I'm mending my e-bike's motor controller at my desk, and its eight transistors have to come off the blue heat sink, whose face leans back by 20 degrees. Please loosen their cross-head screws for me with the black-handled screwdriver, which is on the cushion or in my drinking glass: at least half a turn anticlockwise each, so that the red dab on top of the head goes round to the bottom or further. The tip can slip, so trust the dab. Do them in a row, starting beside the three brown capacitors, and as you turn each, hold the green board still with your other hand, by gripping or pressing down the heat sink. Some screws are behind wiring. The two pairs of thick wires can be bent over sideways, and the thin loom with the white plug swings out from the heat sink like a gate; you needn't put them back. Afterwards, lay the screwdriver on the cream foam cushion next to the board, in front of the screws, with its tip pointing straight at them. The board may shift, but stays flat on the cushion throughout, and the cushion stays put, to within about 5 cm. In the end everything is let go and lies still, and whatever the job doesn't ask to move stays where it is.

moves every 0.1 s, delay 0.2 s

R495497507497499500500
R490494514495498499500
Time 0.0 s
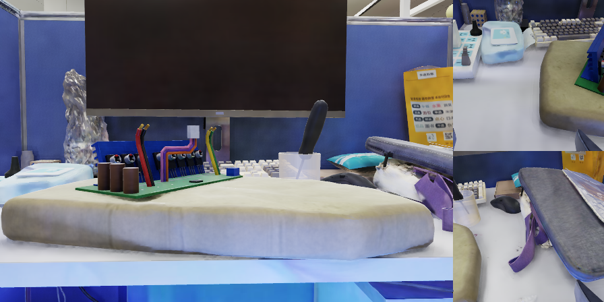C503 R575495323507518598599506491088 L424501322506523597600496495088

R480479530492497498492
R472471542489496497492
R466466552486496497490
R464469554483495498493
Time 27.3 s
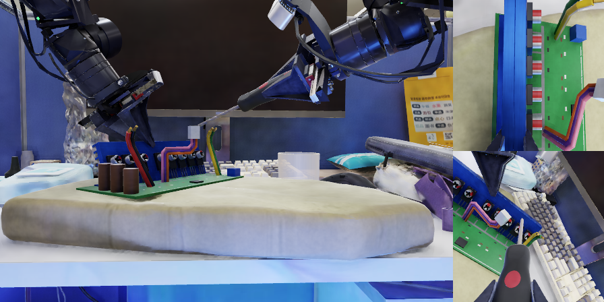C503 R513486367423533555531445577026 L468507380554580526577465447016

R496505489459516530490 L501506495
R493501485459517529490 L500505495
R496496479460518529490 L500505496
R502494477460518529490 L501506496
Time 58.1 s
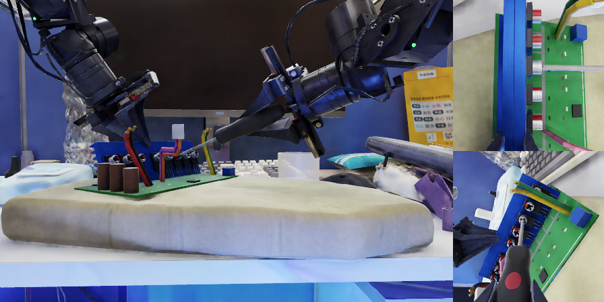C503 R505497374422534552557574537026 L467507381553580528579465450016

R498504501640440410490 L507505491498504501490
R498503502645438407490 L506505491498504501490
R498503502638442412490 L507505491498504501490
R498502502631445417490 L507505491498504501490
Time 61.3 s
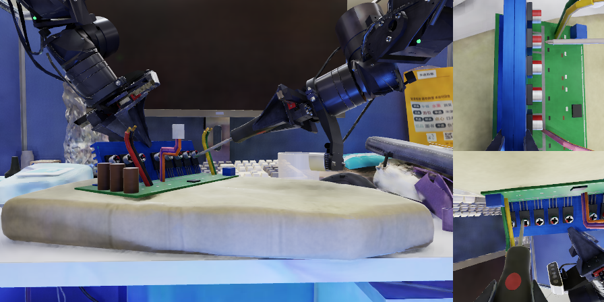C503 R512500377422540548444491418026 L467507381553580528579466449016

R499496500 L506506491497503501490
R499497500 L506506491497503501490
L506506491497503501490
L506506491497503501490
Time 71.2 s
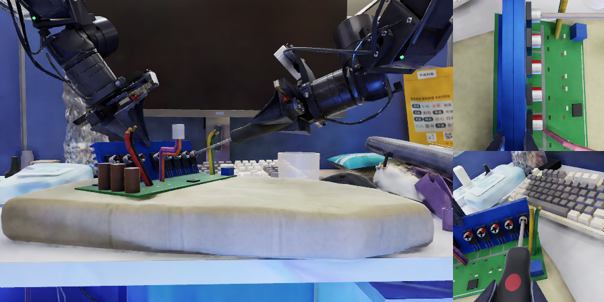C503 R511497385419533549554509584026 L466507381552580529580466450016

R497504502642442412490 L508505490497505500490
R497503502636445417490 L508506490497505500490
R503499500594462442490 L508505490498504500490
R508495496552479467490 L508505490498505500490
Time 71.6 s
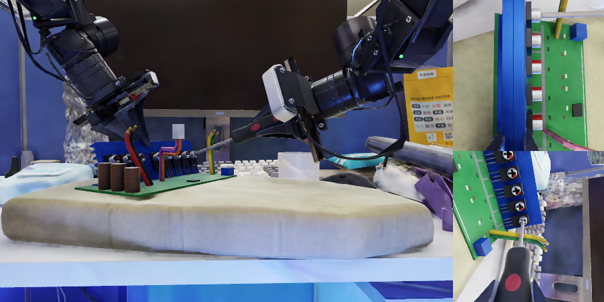C503 R511499383417534545470406516026 L466507381552580529580466450016

R514492492508498494490 L508505490497505500490
R518491487482508511490 L507506491497504500490
R523488483465515522490 L507506491497503500490
R526487479455519528490 L507506491497503500490
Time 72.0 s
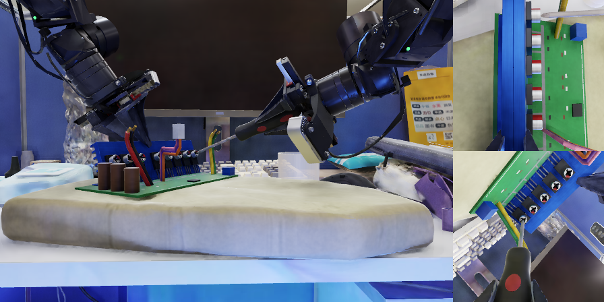C503 R514498382419537546444428459026 L467507381552580529579466449016

R519494475449521532490 L507506491497503500490
R510502472447522533490 L506506491497503500490
R502509470447522534490 L507506491497503500490
R501508471448522534490 L507506491497503500490
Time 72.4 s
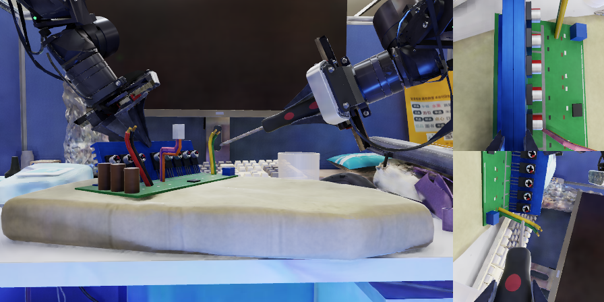C503 R523495374419535547470406518026 L467507381552580528579466449016

R500508472449522533490 L507505491497503500490
R499508472449522533490 L506506491497503500490
R499508474452522531490 L507506491497503500490
R499508476454521530490 L507506491497503500490
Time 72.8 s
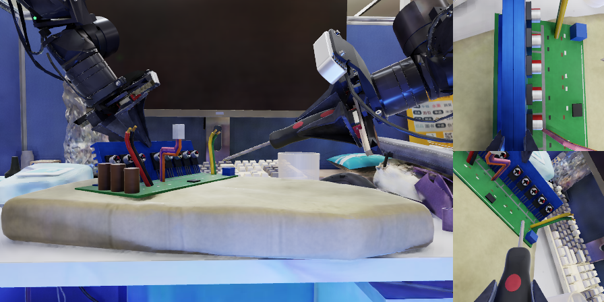C503 R524499363419534548518437575026 L467507381552580528579466449016

R500505484466516522490 L506505491497503500490
R501503490477511515490 L507506491497503500490
R501500496489506507490 L507506491497503500490
R500500498496503503490 L507505491497503500490
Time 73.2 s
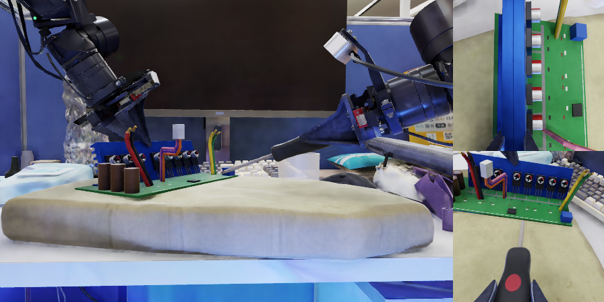C503 R524502355419533549548491587026 L467507381552580529579466449016

L507506491497503500490
L506506491497503500490
L506505491497503500490
L507505491497503500490
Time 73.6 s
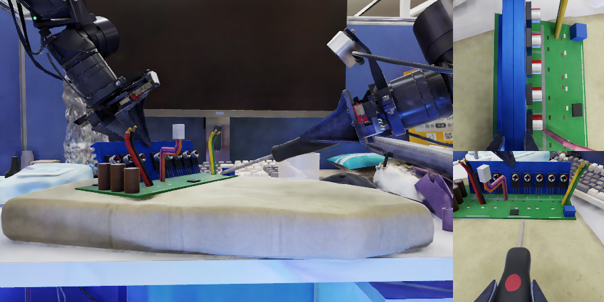C503 R524502354419533549551499586026 L467507381552580529579466449016

L507506491497503500490
L506505491497503500490
L506505491497503500490
L507506491497503500490
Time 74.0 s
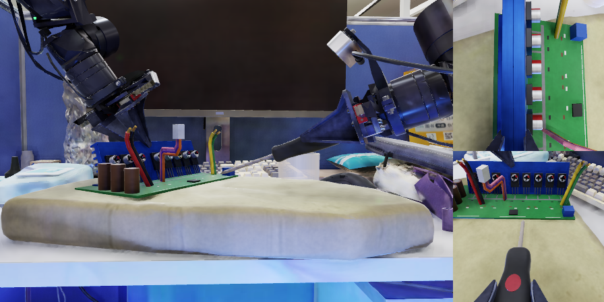C503 R524502354420533550552499585026 L467507381552580529579466449016

R500504499 L503503495497503500531
R499509498 L500500500497503500531
R499514498 L500498502498502499523
R500517499 L501487508504501498505
R502517500 L499482506505501497500
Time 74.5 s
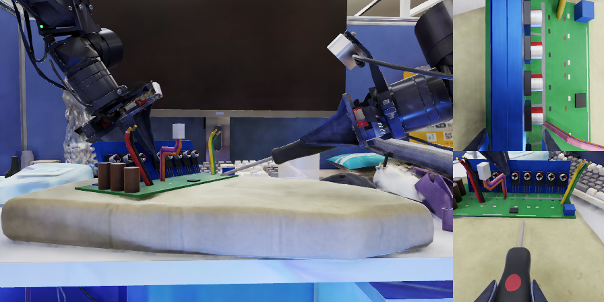C503 R524504353420532550552498585026 L467511378551583521579464450044

R503518499 L496480503504500497500
R505521498 L488467500504500497500
R505524498 L483456498505500497500
R504521498497502499490 L480452496505500497500
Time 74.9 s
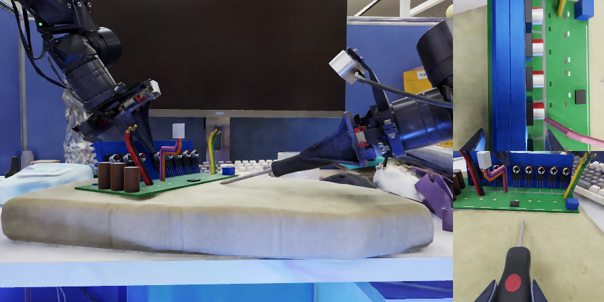C503 R524508353419530550551497586026 L465509378551584520579464450046

R503518498497502499490 L480453495505501497500
R502514499 L486462496504501498500
R502511499 L491470498504501498500
R502509499498501499526 L497480500504501497500
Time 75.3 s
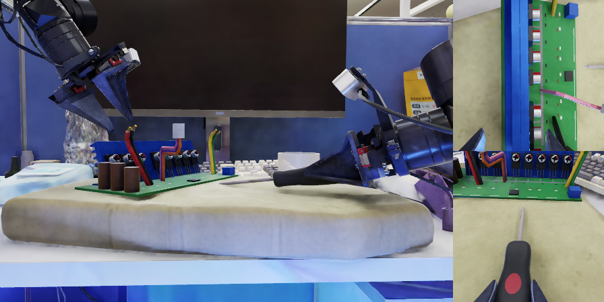C503 R524513353419530550552497586026 L458497375551583521579464450046

R502508499497501499526 L501485502504501497500
R502507499498501499522 L502486504505500497500
R501506499 L501487505505500498500
R501505499 L501486506505500498500
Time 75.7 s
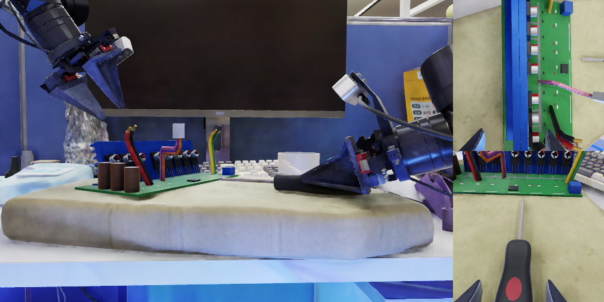C503 R525514353419531550552497585049 L456494374552583520578464449046

R501504500 L501486506505500498500
R500503500 L501489504504500498500
L501494503503500498500
L501497502
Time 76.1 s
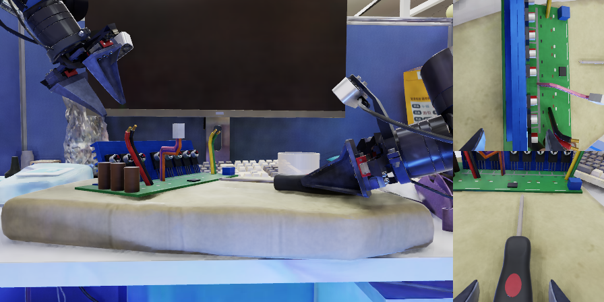C503 R525515353420531550553498585051 L456492374552582522578464448046

R502494499
R503488498
R508473495
R511463492
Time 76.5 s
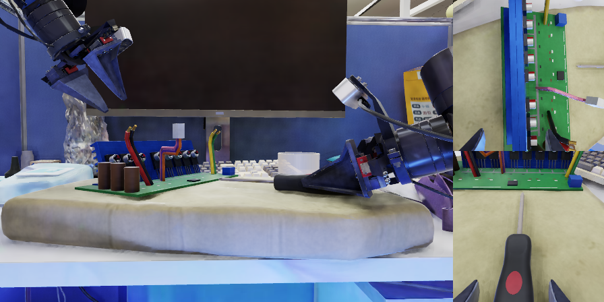C503 R525514352420532550553499585051 L456490375553581524577465447046

R516459487
R520461484
R515473486
R509483489
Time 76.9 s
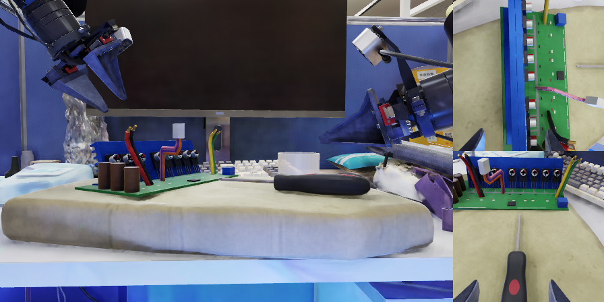C503 R531500350421532552554498584051 L456490375553581524577464447046

R503493493
R500495497
R499497499
R499496499
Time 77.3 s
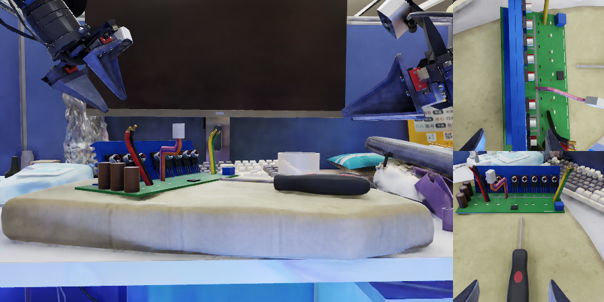C503 R535495347421533551554499584051 L456490375553581524577464447046

R499496499
R498497499
R499497500
R499498500
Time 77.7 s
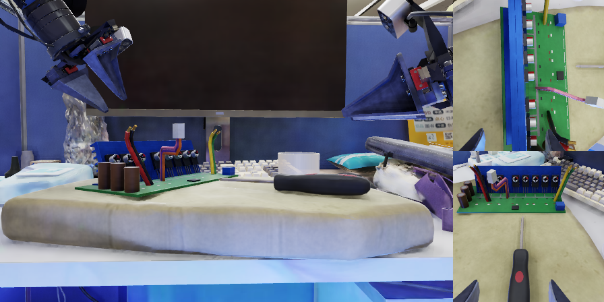C503 R535495347420532551554499584051 L456490375553581524577464447046

hold
hold
hold
hold
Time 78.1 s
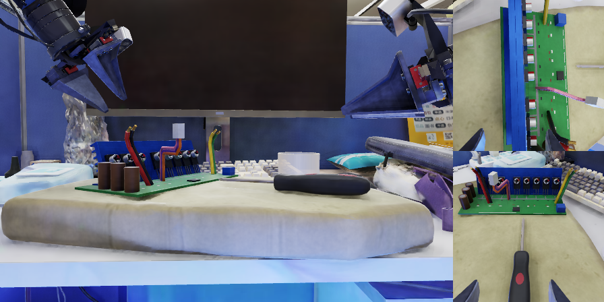C503 R534494347420532550553499585051 L456490375553581524577464447046

hold
hold
hold
hold
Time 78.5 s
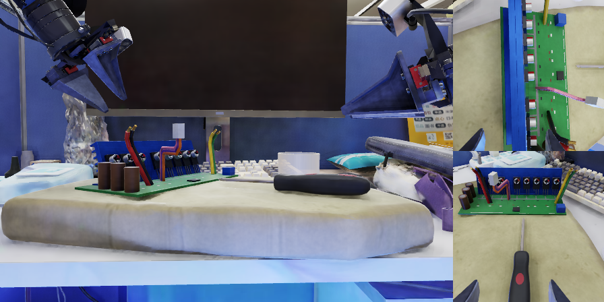C503 R534494347420532550553499585051 L456490375553581524577464447046

hold
hold
hold
hold
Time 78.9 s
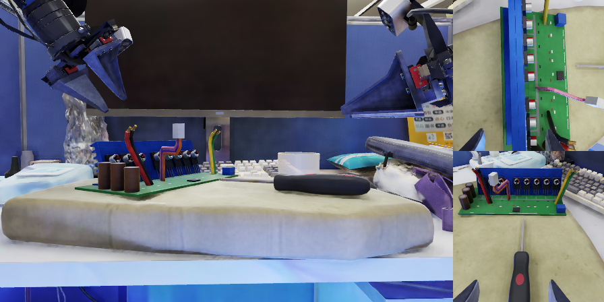C503 R534494347420532550553499585051 L456490375553581524577464447046

hold
hold
hold
hold
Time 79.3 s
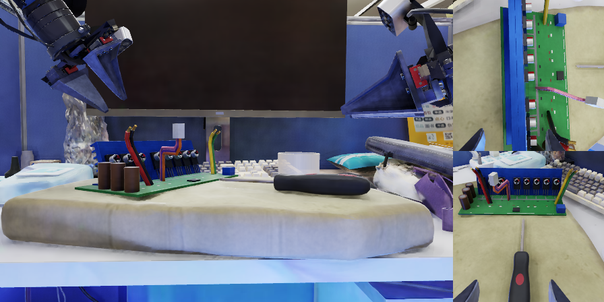C503 R534494347420532550553499585051 L456490375553581524577464447046

done
